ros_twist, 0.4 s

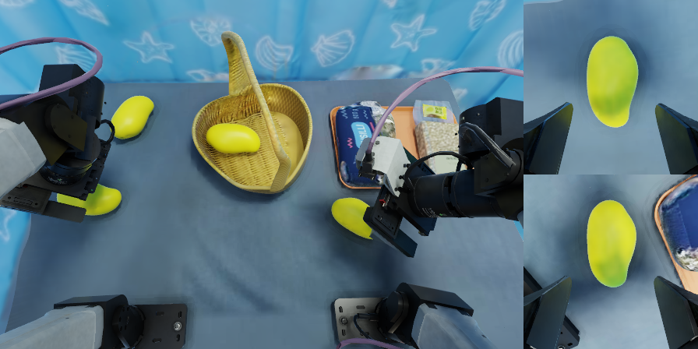R 170 -215 95, 23 43 -87, 87 -50 -2, 86. L 230 316 95, 8 64 -77, 99 -14 -1, 86. Camera 50 1 558, 39 -2 -92, -3 -100 1

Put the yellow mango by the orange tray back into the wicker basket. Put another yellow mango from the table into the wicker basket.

right_twist: {linear: {x: 0.028, y: 0.014, z: -0.070}, angular: {x: -0.04, y: -0.08, z: 0.00}}
right_gripper: {position: 0.087}
left_twist: {linear: {x: 0.022, y: 0.026, z: -0.067}, angular: {x: -0.02, y: -0.10, z: -0.02}}
left_gripper: {position: 0.087}
